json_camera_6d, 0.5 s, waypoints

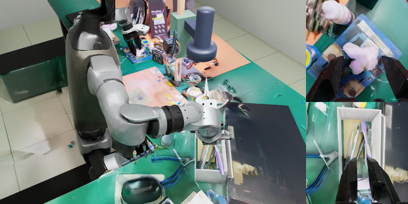R 158 107 819, 21 38 90, 98 -6 -21, 13. L -67 -232 1309, 34 77 54, -32 63 -71, 56. Camera 731, -2 -74 -67
{"right": {"position": [0.158, 0.107, 0.819], "rotation": [0.023, -0.923, 0.384, 0.977, -0.061, -0.206], "gripper": 0.013}, "left": {"position": [-0.067, -0.232, 1.309], "rotation": [0.886, -0.068, -0.460, -0.320, 0.629, -0.709], "gripper": 0.056}}

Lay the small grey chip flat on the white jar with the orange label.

{"right": {"position": [0.158, 0.107, 0.819], "rotation": [0.023, -0.923, 0.384, 0.977, -0.061, -0.207], "gripper": 0.013}, "left": {"position": [-0.073, -0.246, 1.284], "rotation": [0.887, -0.062, -0.458, -0.321, 0.631, -0.706], "gripper": 0.057}}
